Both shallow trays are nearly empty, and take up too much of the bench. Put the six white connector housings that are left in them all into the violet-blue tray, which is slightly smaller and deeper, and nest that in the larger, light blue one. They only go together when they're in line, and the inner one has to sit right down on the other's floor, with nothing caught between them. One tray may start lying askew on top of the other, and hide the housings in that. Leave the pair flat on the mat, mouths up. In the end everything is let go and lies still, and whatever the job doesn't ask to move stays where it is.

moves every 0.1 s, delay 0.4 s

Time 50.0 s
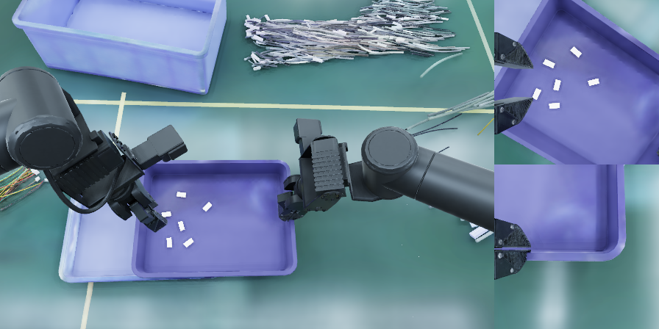C565 R527696310487599498599513503004e601604269 L460681304518598500556489418039e394593264

R461501496 L462501506500501506500e491484492
R477501498 L478500502500501503500e496484496
R478502498 L477499503500501503500
R474502499 L472500505500501504500
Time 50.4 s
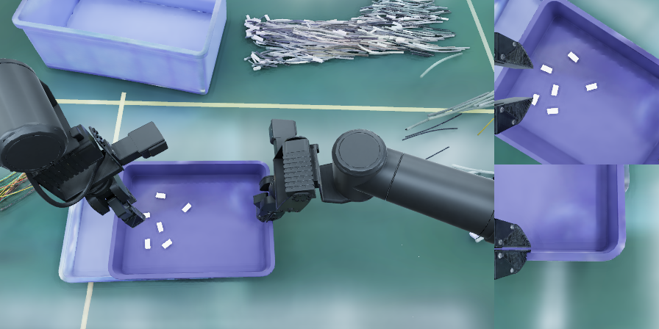C565 R515696309487599498599513503004e594608272 L449681307512599500555493417039e391588262

R468501496 L471500505501500505500
R476502497 L477500502501500504500
R487502498 L487500500e498489497
R490502498 L489501500e499488498
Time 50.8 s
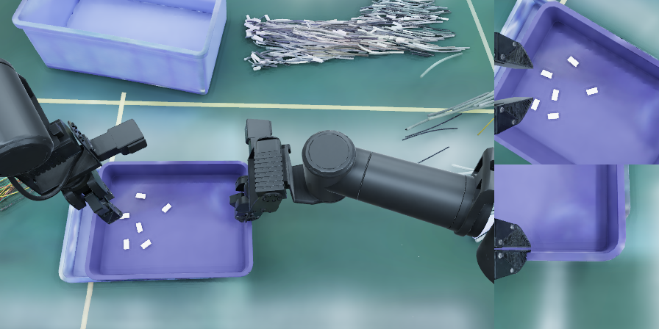C565 R504696309487599498599513503004e586610276 L438681308507600500554496416039e389584260

R489502499 L487500502500501502500
R487501498 L487500502
R490501498 L490500502
R492501499 L492501501500500501500
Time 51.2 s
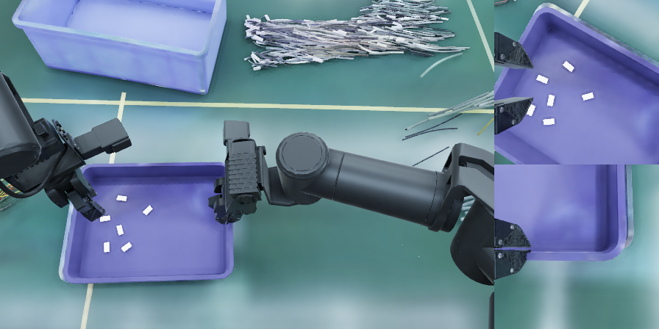C565 R498696308487599498599513504004e580612278 L432681309504600501554498416039e387581258

R493502499 L492501501
R492501499 L492501501500500502500
R492501498 L492500501e501492500
R494501498 L494500500e501491500
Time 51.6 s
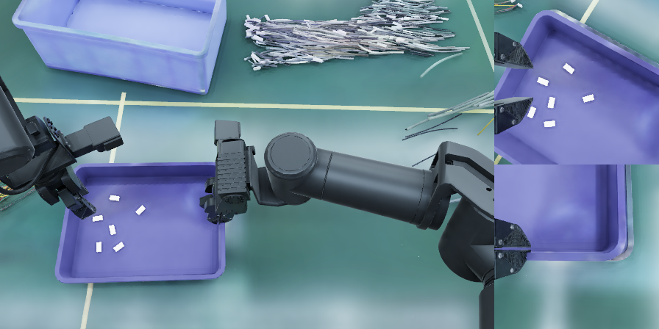C565 R493696308487599498599513504004e577612279 L428681310502600501554499416039e387579257

R498502499 L496500501
R500502499e498496502
R500502499e498496502
hold
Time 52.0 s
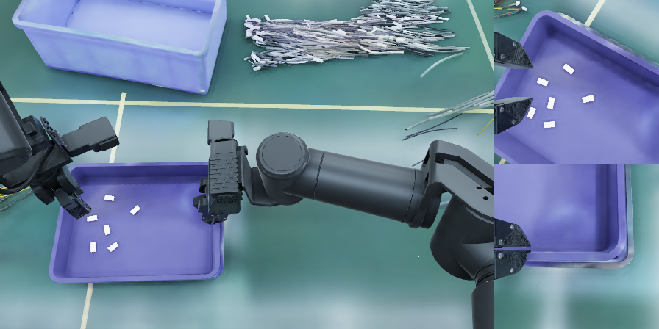C565 R491696308487599498599513504004e575612280 L425681310500600501554500416039e387577257

hold
hold
hold
hold
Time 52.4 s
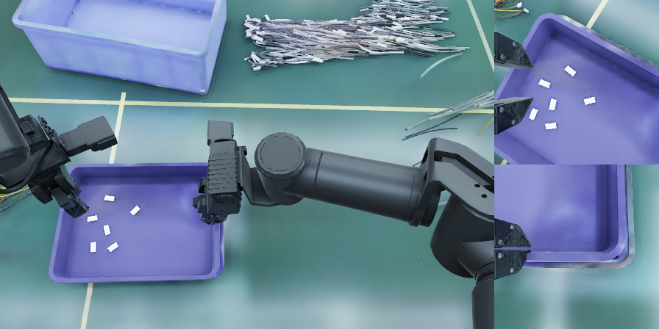C565 R491696308487599498599513503004e574611280 L425681310500600501554501416039e387576257

hold
hold
hold
hold
hold
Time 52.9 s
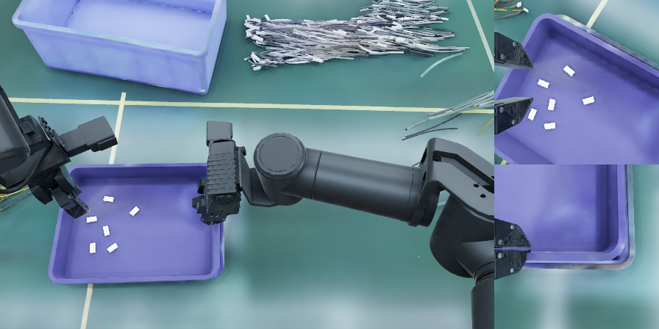C565 R491696308487599498599513504004e574612280 L425681310500600501554500416039e387577257

R501503508
R502507516
R502512513
R501515506
R501515499
R501510498
R500508498
R500508499
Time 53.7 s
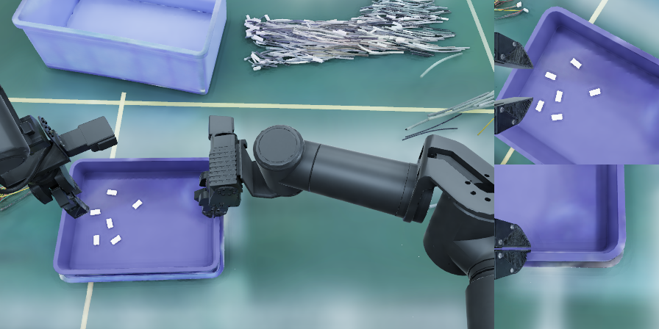C565 R491700312487599498599513504004e572612280 L425681310500600501554500416039e387577257

R501509498
R501509498
R500509498
R500509498
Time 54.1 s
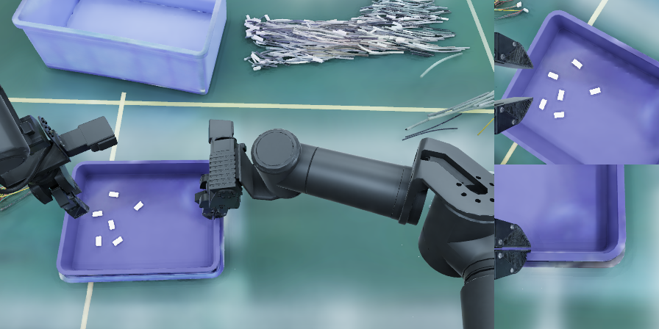C565 R491704312487599498599513504004e570613280 L425681310500600501554500416039e387577257

R500506498
R500503498
hold
hold
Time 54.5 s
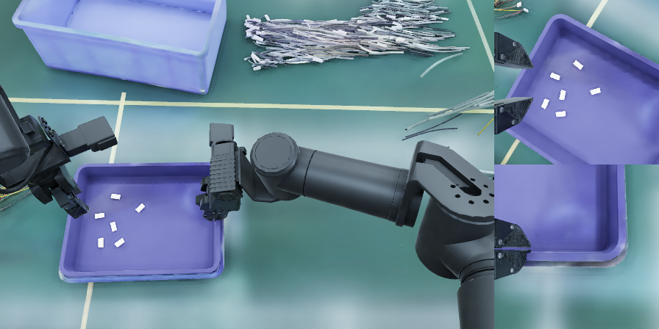C565 R491707312487599498599513504004e570614280 L425681310500600501554500416039e387577257

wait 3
R500500500500500499531
R500500500500500499531
R501500500500501500525
R502500501500501500509
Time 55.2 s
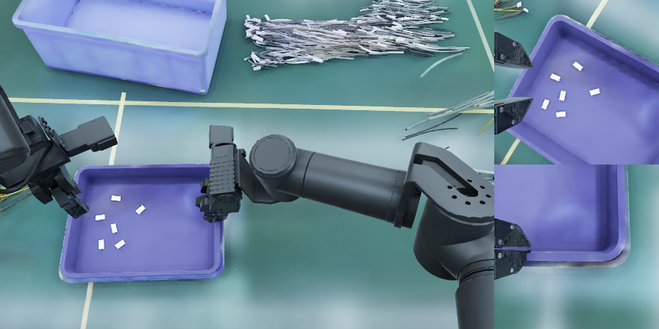C565 R491707312487599498599513504004e569615280 L425681310500600501554500416039e387577257

hold
hold
hold
hold
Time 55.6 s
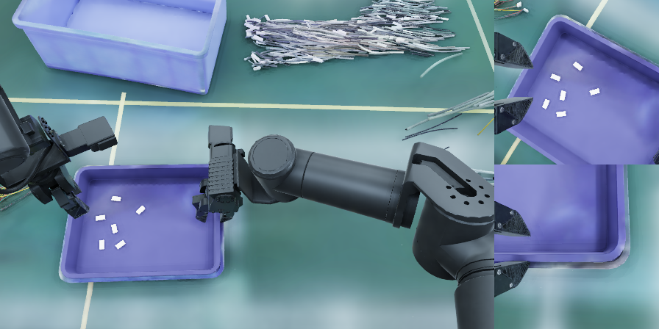C565 R491707312487599498599513503034e569615280 L425681310500600501554500416039e387577257

R503486500
R505471500
R508458504501500500536
R511453504501500500536
R513456504502500501527
R513462504502500501509
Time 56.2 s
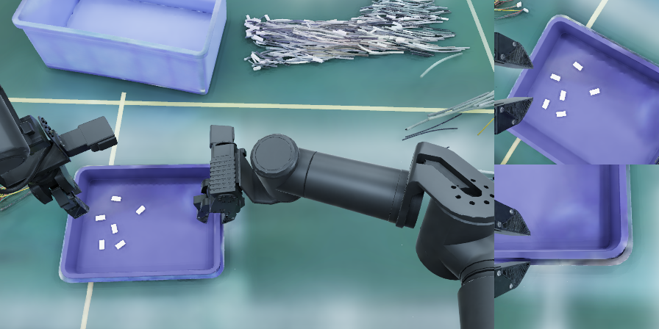C565 R492702311488599497599512503034e572613280 L425681310500600501554500416039e387577257

R508479503
R502492503
hold
hold
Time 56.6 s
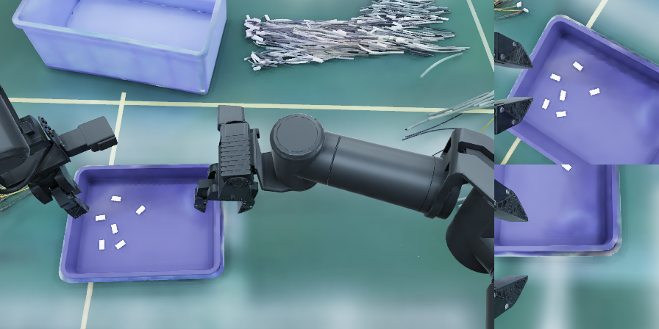C565 R497686311488599498599512503070e578607280 L425681310500600501554500416039e387577257

hold
hold
hold
hold
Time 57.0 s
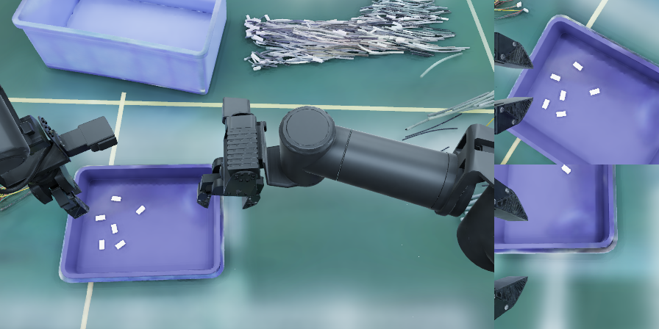C565 R498684312487599498599513503070e580605280 L425681310500600501554500416039e387577257

hold
hold
hold
hold
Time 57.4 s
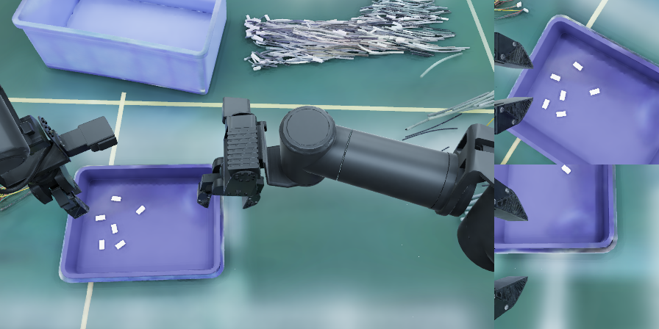C565 R498684312487599498599513503070e580605280 L425681310500600501554500416039e387577257

hold
hold
hold
hold
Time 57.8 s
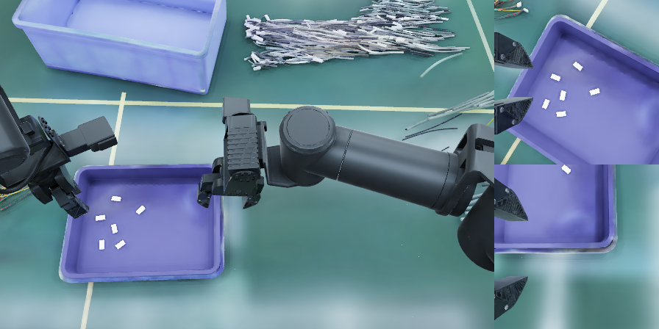C565 R498684312487599498599513503070e581605280 L425681310500600501554500416039e387577257

done
